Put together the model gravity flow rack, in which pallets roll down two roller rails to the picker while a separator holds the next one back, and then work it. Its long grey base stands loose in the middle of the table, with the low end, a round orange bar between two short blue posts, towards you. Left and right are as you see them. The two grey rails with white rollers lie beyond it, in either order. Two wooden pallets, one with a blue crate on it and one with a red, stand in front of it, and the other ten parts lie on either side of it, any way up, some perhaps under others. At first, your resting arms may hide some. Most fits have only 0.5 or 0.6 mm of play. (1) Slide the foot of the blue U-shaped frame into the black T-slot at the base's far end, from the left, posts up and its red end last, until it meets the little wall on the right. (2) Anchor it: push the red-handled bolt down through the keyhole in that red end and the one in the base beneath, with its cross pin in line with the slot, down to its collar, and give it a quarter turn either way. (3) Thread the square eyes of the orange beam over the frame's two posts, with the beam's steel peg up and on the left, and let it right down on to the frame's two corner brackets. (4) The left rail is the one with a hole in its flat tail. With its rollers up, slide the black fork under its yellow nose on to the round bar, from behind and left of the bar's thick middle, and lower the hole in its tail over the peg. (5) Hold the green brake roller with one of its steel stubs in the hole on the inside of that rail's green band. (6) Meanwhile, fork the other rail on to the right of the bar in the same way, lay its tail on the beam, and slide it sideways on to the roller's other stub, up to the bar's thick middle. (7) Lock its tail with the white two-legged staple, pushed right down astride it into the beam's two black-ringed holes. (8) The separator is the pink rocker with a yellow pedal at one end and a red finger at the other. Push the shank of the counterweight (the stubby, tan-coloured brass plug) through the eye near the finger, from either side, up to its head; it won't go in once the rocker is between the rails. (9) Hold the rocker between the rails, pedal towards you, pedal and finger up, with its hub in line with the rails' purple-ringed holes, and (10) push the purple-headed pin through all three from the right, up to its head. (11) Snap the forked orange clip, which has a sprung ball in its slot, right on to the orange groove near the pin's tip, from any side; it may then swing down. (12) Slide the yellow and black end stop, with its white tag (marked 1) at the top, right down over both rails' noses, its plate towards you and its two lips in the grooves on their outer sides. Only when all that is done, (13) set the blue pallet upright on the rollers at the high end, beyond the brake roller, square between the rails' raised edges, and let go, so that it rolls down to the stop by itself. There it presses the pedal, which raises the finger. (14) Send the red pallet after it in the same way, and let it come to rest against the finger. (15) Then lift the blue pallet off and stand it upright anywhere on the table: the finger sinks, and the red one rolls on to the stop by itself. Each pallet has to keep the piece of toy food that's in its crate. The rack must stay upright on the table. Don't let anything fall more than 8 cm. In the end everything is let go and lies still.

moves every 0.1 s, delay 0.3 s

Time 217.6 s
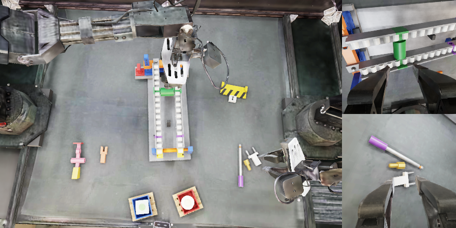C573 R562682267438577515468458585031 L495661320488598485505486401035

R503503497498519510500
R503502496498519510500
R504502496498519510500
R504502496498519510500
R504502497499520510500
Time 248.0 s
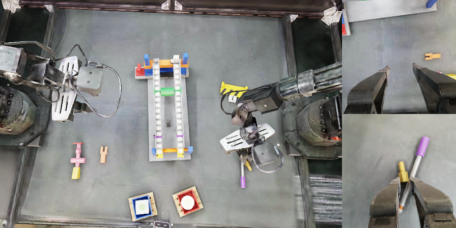C573 R556691268521580443407499464012 L449654301541591499498500400035

R500485501501500500491
R500477501
R498473501
R495480501
R492488500
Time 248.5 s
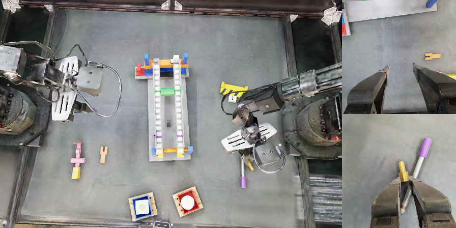C573 R557689268523580444407502463011 L449654301541591499498500400035

R491492500
R492493500
R500500500500500500500
hold
hold
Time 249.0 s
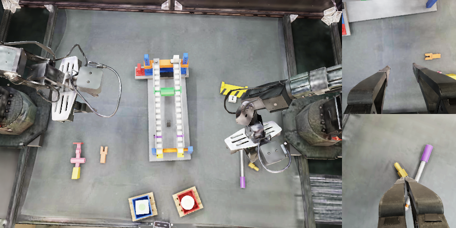C573 R558685268524580445407503463000 L449654301541591499498500400035

hold
R496499505500500500523
R493498509500501501523
R490497512500501501516
R490497510
R490497509
R491497508500501502500
R490497509
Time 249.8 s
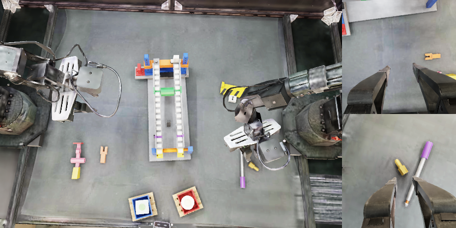C573 R558685269525580445407503463023 L449654301541591499498500400035

R490497509
R490496509
R491497508500501502500
R493498506
R494498504
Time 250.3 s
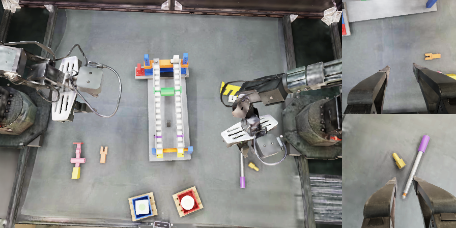C573 R556684273524580445407502463023 L449654301541591499498500400035

R495498503
R495498503
R496499502
R498499501
hold
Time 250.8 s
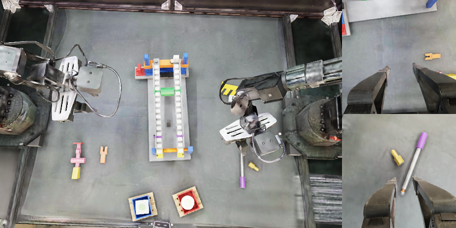C573 R555684274523580445407502463023 L449654301541591499498500400035

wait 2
R500500499500495501500
R500500498500491501500
R500501496500484500500
R501501493500480500500
R502501492500478500500
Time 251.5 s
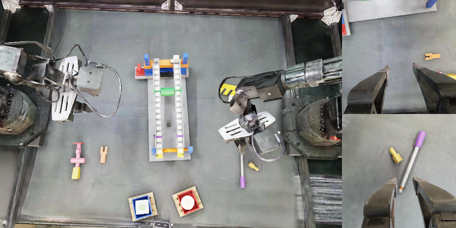C573 R554683275523580445408500461023 L449654301541591499498500400035

R502501492500478500500
R502501493500478500500
R502501493500479500500
R501501494500482500500
R502501495500485500500
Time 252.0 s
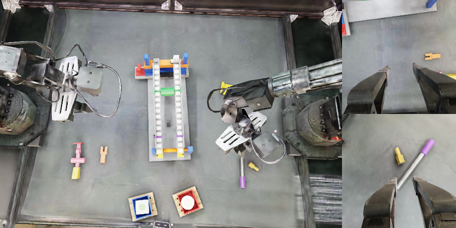C573 R553684273537580453423499437023 L449654301541591499498500400035

R502500496500491500500
R502500497500495500500
R501500498
R501500498
R501500498
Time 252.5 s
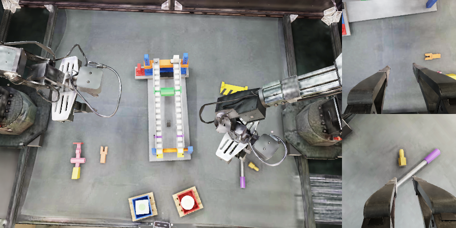C573 R554684271545580461437498422023 L449654301541591499498500400035

R502500498
R501500498
hold
hold
hold
hold
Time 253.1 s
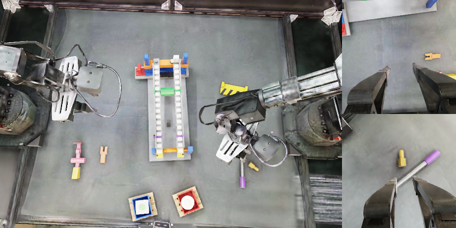C573 R554684271546580462439498421023 L449654301541591499498500400035

R505507496
R508513494501500500500
R510514493
R511513494
R510512496
R509510496
R508507497
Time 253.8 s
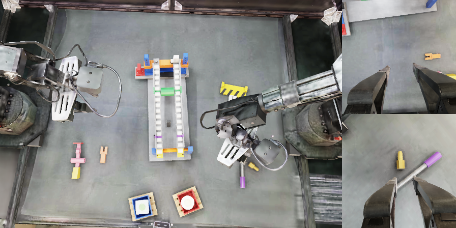C573 R555687269545581463439498421023 L449654301541591499498500400035

R508507498
R508508498
R509508497
R509508497
R508506498
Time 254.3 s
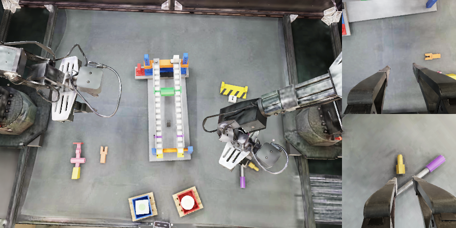C573 R556690267545581463439498421023 L449654301541591499498500400035

R507504500
R506502500
R506502501
R506502501
R506502501
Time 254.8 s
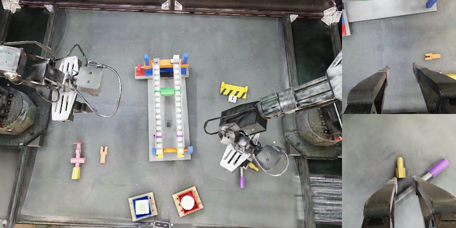C573 R557692266545581463439498421023 L449654301541591499498500400035

R504501500
hold
hold
hold
hold
hold
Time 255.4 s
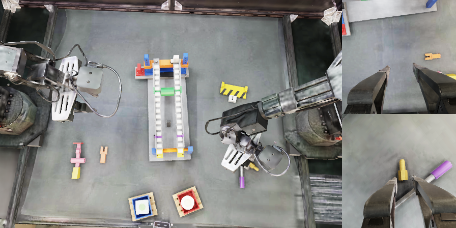C573 R559693266546581463439499421023 L449654301541591499498500400035

R500500500501500499478
R500500500501500499478
R500500500500500500489
R500500500500500500489
R499500500500500500490
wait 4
R500491500
R500482500
R499475500
R497472500
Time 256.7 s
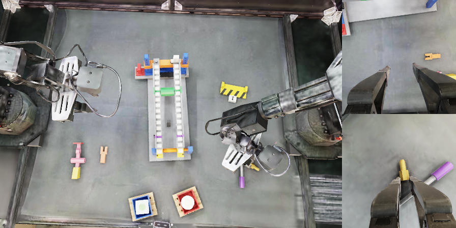C573 R559693266547581463439499421012 L449654301541591499498500400035

R495480500
R494489499
R494494499
R494495499
R494495499
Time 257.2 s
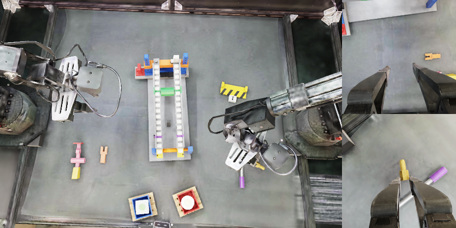C573 R561685267548580464439501421012 L449654301541591499498500400035

R495496499
R496497499
R497498500
R498499500
hold
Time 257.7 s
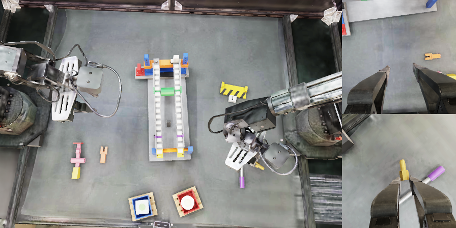C573 R560684267547580464439500421012 L449654301541591499498500400035

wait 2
L497503495499495501500
L495506490498490502500
L491512483497485503500
L488516479497482505500
L485519478497481506500
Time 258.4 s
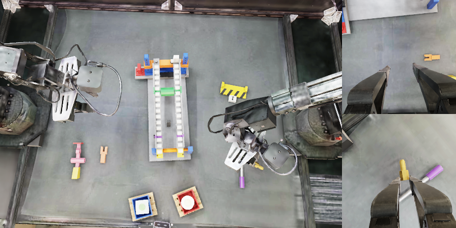C573 R559684266547581464439499421012 L449654301541591499501499400035

L485519479498481506500
L485520480498480507500
L485520481498480507500
L485519481498480506500
L485518481498480506500
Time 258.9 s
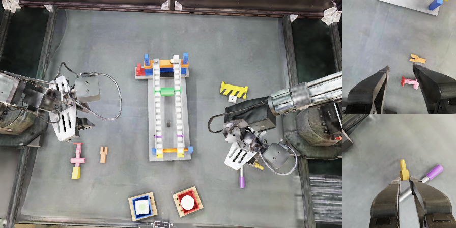C573 R559684266547581464439499421012 L445658292536593504531492405035

L485518481498480506500
L486517481498480506500
L487516481498480506500
L488515479497480505500
L488515479497480505500
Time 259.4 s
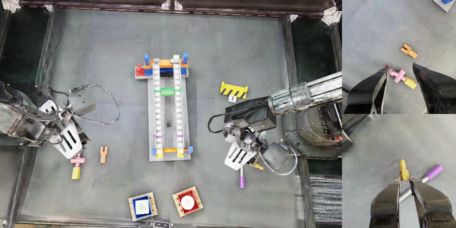C573 R559684266547581464439499421012 L440666281525596509565490425035

L488514479497479505500
L488514479497479505500
L488514479497479505500
L487514479497479505500
L489513480497481505500
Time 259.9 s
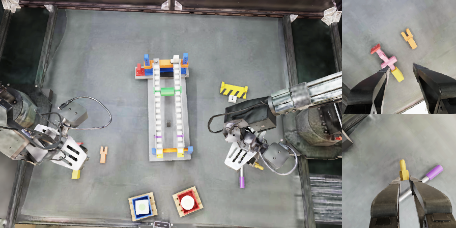C573 R559684266547581464439499421012 L435671273516598510586491449035

L491509487498487503500
L493507489498489503500
L492507490499490503500
L493507490499490503500
L493507492499492502500
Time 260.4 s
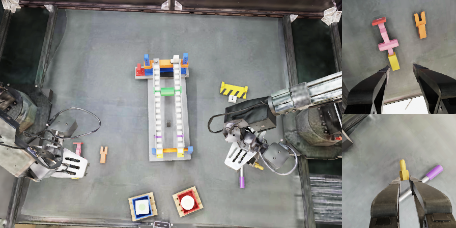C573 R559684266547581464439499421012 L431677264507599508598495478035

L495504495499495501500
L495504496500495502500
L494505496500495502500
L494505494500494502500
L494504495499494502500
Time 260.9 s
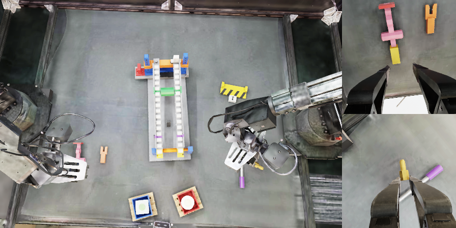C573 R559684266547581464439499421012 L429679259503600506600498493035

L496503497500496501500
L497502500
L497501501
L497501501
L497501501
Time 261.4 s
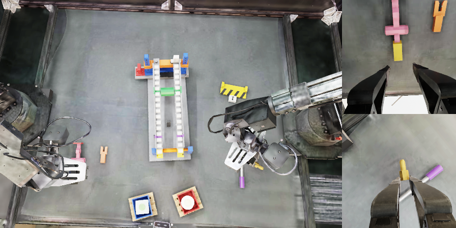C573 R559684266547581464439499421012 L428681257501600505600499501035

L497501502
L498501502
L498501502
L498501502
L498501502
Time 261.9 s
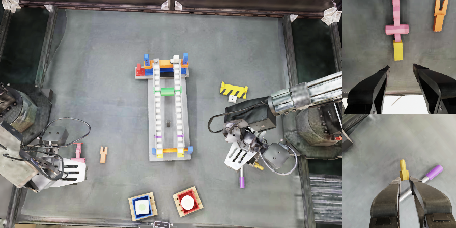C573 R559684266547581464439499421012 L428681257501600505600499501035

hold
L498500501
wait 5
L500509500
L500517501500500501500
L500518500
L500517501
L500515502
L500513502501500501500
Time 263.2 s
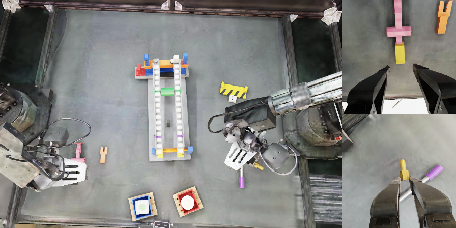C573 R559684266547581464439499421012 L427684257500600505600499501035

L500509501
L500509502
L501509502
L501510502
L500510502
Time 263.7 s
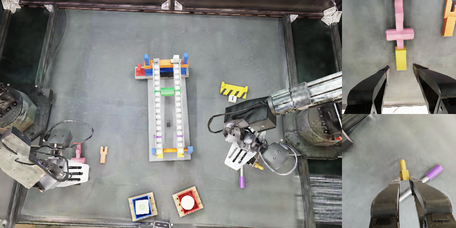C573 R559684266547581464439499421012 L427689257500600506600500501035

L500508503
L501505502
L501503502
L500503502
L500502502
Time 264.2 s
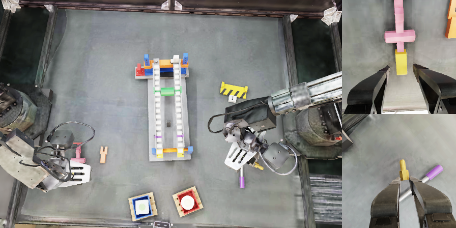C573 R559684266547581464439499421012 L427692257500600506600500500035

L501502502
L501501502
hold
hold
hold
hold
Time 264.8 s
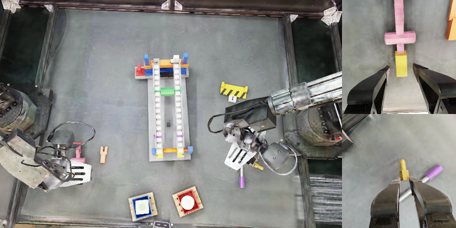C573 R559684266547581464439499421012 L427692258500600506600500501035

L500500500500500500465
L500501500500500500465
L499501500500500500478
L500500499500500500485
L500500500500501500485
L500500500500501500485
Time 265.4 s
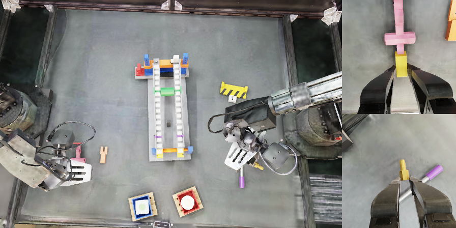C573 R559684266547581464439499421012 L427692258500600506600500501015

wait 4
L500491500
L500482499
L500475499
L502472497
L503480496
L504487495
L504492495
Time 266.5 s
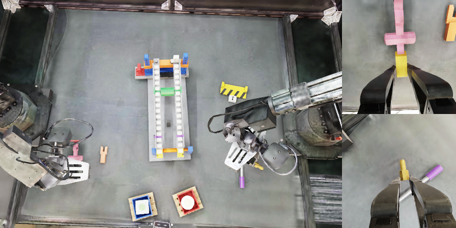C573 R559684266547581464439499421012 L426688259498600508600502501015

L504494495
L504494495
L504494495
L503495497
L502497497
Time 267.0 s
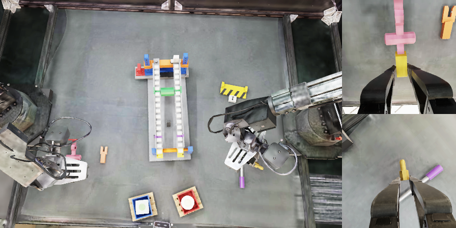C573 R559684266547581464439499421012 L426685259498600507600502501015

hold
hold
hold
hold
R496496504500504497490
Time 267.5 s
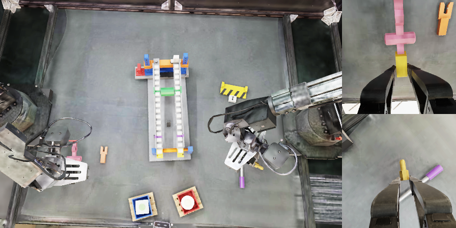C573 R559684266547581464439499421012 L427684258499600506600501501015

R492493509500509494490
R486488515500515490490
R484487518500518488490
R482485519500519487490
R482485519500519487490
R482484519499519487490 L511496507502498500490
R482485519499519487490 L523491513503495500490
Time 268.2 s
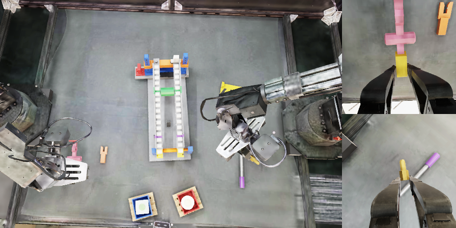C573 R555680271549575455426508433012 L427684258499600506600501501015

R483487517499517489490 L533489519504494500490
R485488515499515490490 L535489522505493501490
R487489513499514491490 L535488521505493501490
R487489513499513492490 L535488521505493501490
R487490513500513492490 L535488521505494501490
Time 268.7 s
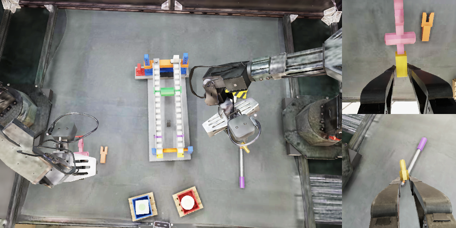C573 R548673280547566441413523456012 L435680261499600509600500506015

R487490513499513492490 L535489521505494501490
R486489513499513492490 L535488521505494501490
R486489514499513492490 L535488522505494501490
R486489513499513492490 L535487522505494501490
R487489513499513492490 L535487522506493501490
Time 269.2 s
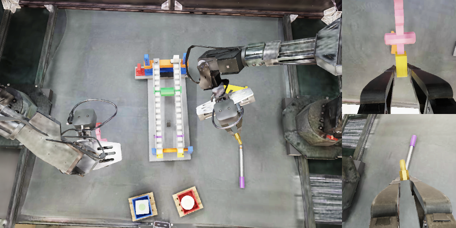C573 R543669285543560432410535474012 L450674270497599515599500516016

R486489513499513492490 L536487522506493501490
R486489514499513492490 L535488522505494500490
R486489514500513493490 L535487522505494500490
R486489514499513493490 L536486522505494501490
R486489514499513493490 L535487522505494501490
